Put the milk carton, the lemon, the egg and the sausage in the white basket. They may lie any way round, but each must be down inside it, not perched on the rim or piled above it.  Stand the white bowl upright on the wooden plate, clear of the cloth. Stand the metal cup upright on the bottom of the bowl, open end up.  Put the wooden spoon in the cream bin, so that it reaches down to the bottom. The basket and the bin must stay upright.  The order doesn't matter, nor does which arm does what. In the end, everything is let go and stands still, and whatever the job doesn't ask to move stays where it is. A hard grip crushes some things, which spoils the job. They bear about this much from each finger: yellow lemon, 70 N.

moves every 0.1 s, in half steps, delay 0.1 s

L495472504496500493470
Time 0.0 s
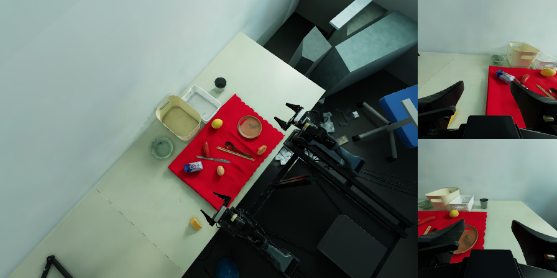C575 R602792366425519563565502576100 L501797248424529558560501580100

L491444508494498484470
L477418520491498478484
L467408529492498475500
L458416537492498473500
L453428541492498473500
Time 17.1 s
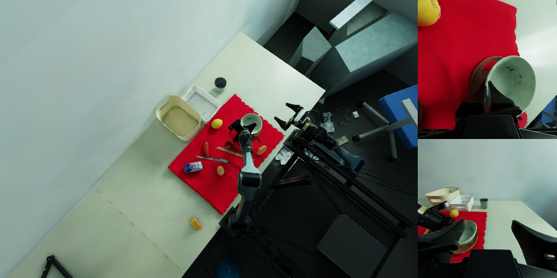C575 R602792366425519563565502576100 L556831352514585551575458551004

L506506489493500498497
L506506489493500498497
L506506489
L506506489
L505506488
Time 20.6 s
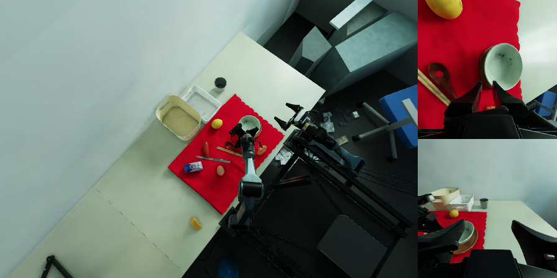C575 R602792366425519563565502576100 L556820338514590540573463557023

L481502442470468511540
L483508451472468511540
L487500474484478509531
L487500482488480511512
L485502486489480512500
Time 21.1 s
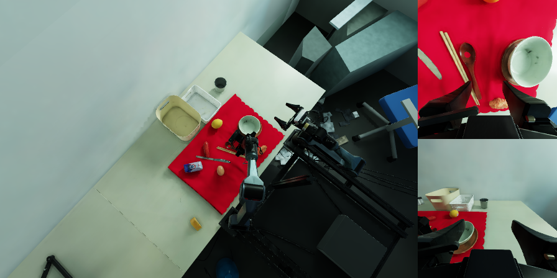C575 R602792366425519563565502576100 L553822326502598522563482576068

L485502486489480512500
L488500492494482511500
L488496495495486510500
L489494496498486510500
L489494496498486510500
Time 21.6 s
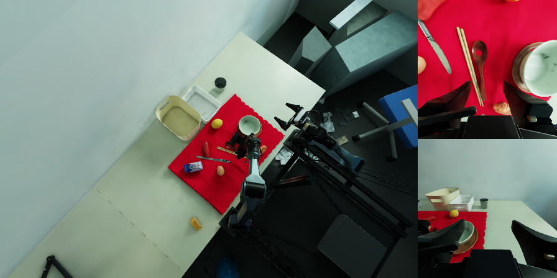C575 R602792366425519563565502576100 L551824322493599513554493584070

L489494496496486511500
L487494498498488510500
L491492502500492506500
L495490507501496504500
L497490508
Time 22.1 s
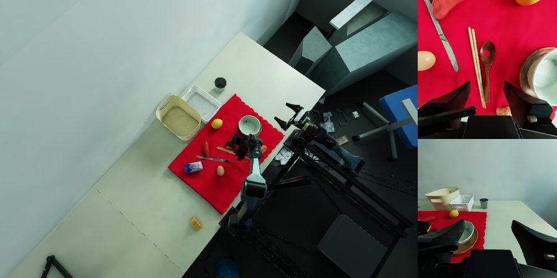C575 R602792366425519563565502576100 L549825320486599508548499588070

L498488510
L496488511
L499488511
L498492510
L498494504
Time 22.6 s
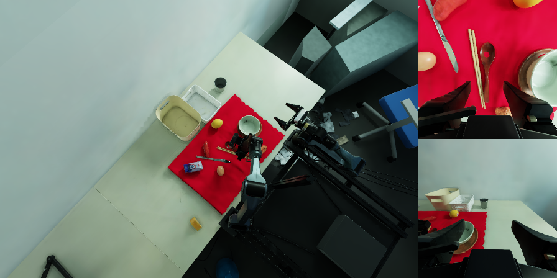C575 R602792366425519563565502576100 L549824321486599509548499588070

hold
hold
hold
L498518501502500499460
L497538503502500499460
L498536501500500500468
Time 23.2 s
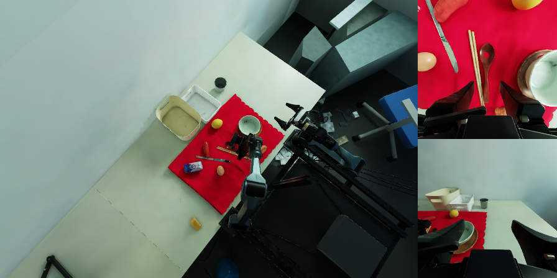C575 R602792366425519563565502576100 L549825321485598509548499588045

L497542503500502500487
L496542501
L496542501
L496538501
L496528501
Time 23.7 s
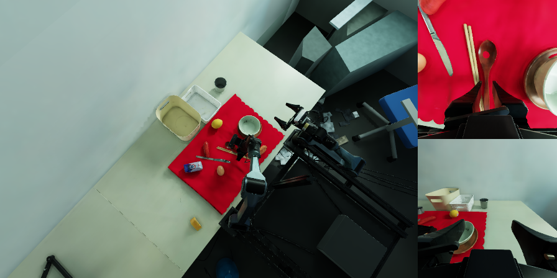C575 R602792366425519563565502576100 L549832321485598509549500587023

L497522503
L496522501
L496524501
L494526500
L494526500
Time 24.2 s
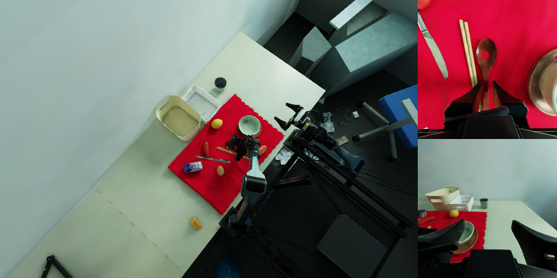C575 R602792366425519563565502576100 L549836321485598509549499587023

L494520500
L494512500
L496508498
L496508498
L494506500
L496506498
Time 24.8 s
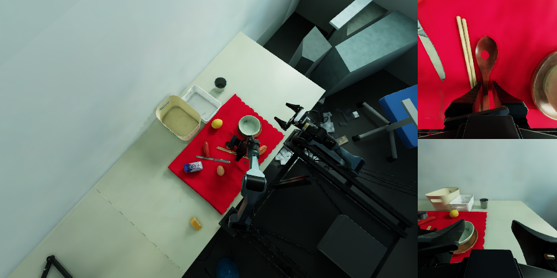C575 R602792366425519563565502576100 L548838321485598509549499587023

L496506498
L497504500
hold
hold
hold
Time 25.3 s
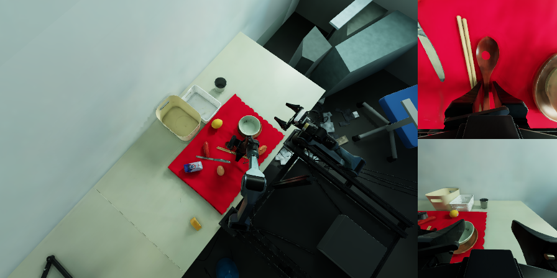C575 R602792366425519563565502576100 L548839321485598509549499587023

L500500500500500500478
L500500500500500500478
L500500500500500500492
L500500500500500500492
L500500500500500500492
L500486500
L500472500
L500446500
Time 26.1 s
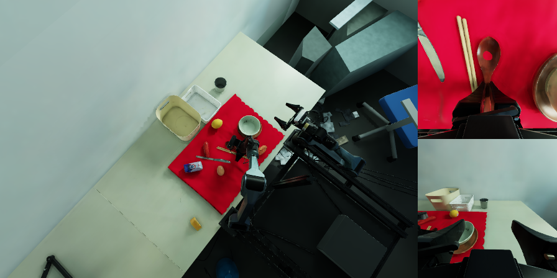C575 R602792366425519563565502576100 L548838321485598509549499587010

L500422503
L503404503
L504400502
L504430499
L505460496
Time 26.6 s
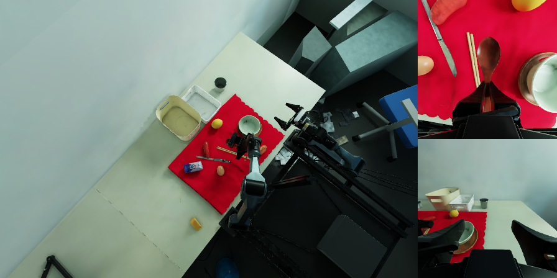C575 R602792366425519563565502576100 L547825322484598510548499588010

L503480497
L504486499
L504486499
L506486500
L504488502
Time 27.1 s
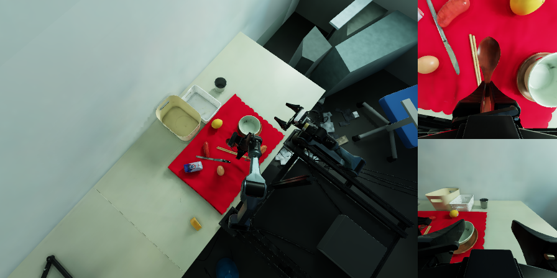C575 R602792366425519563565502576100 L547822322485598509548499588010

L503492500
L502496499
hold
hold
hold
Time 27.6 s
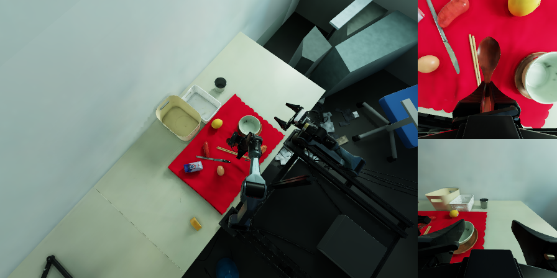C575 R602792366425519563565502576100 L548821322485598510549498587010

hold
L484484509503508497492
L468466515506514495492
L450448522510522494492
L440438526513526494492
L437434526514530495492
L436432524513530497492
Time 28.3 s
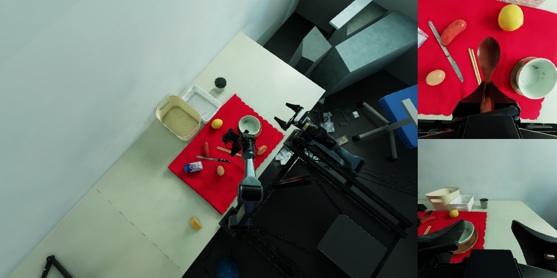C575 R602792366425519563565502576100 L540813325491598516558492581010

L438436523514532501492
L439440524515532502492
L439446527515534508492
L437448531515534511492
L434450531515534517492
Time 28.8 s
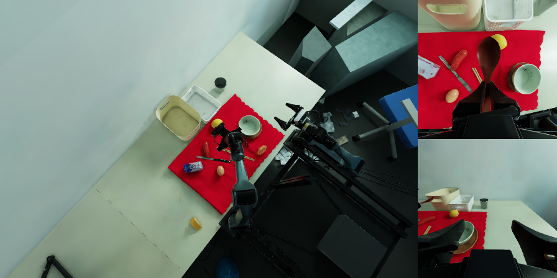C575 R602792366425519563565502576100 L526801329495596527575486565010

L433454533513534518492
L430460535511534522492
L430466538508534525492
L428476539505534527492
L425480539505536530492
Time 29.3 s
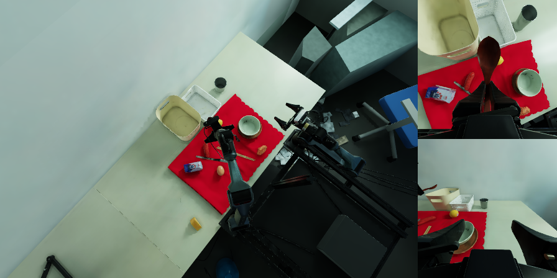C575 R602792366425519563565502576100 L512790336490592537589492544010

L420484539502534533492
L418484540504532534492
L418488543504530534492
L416490544504528534492
L416494547505526533492
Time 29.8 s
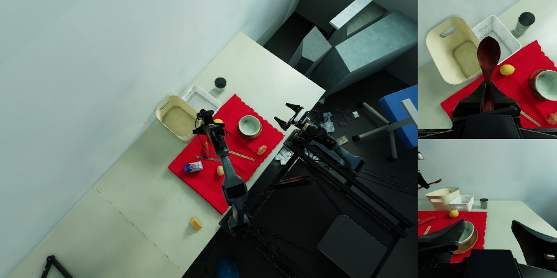C575 R602792366425519563565502576100 L497787343481589543597510522009

L416496550505524533492
L417500551508522530492
L419504553510520529492
L420512554511516525492
L421516556513512523492
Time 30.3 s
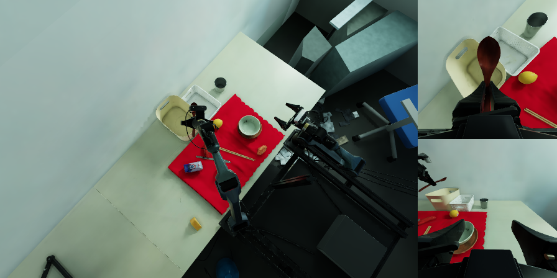C575 R602792366425519563565502576100 L481787352472582549596528506009

L427524553514510519492
L432532552515508517492
L437544550512506514492
L443552545511504509492
L454564535507504508492
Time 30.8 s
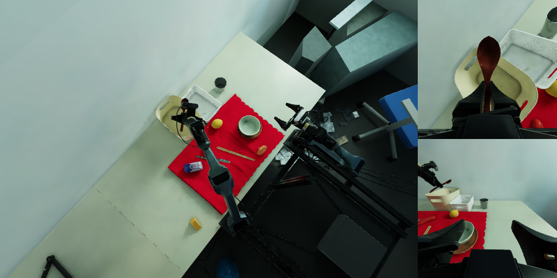C575 R602792366425519563565502576100 L467794361467576556592539502009

L461570529504504505492
L470574524501502502492
L476578518500502500492
L485580513496500498492
L491576508495500497492
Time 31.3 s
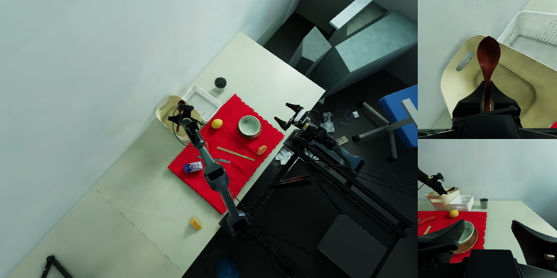C575 R602792366425519563565502576100 L461808365467576556592540499009

L494554505
L494546505
L495540507502500499492
L495542507
L495542504499500498492
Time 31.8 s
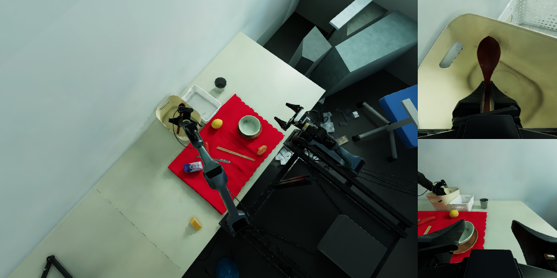C575 R602792366425519563565502576100 L460821365469579553592538497009

L495530504
L495524504
L494520505
L494520505
L495524504502498499492
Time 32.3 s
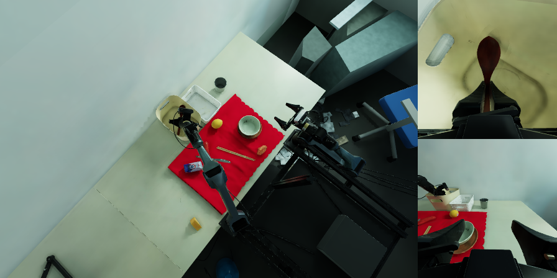C575 R602792366425519563565502576100 L460826365470580552593537497009

L495528504
L495524504
L495514504
L497506505
L497502505
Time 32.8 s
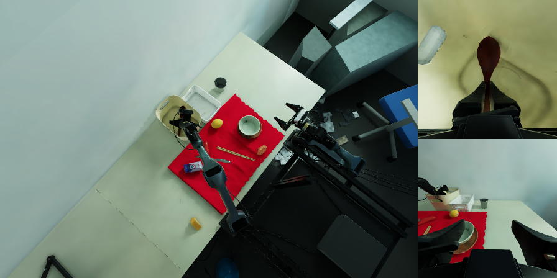C575 R602792366425519563565502576100 L461830364470581550593537496009

L497502505
L495502504
L497502505
L495502504
L497502503
hold
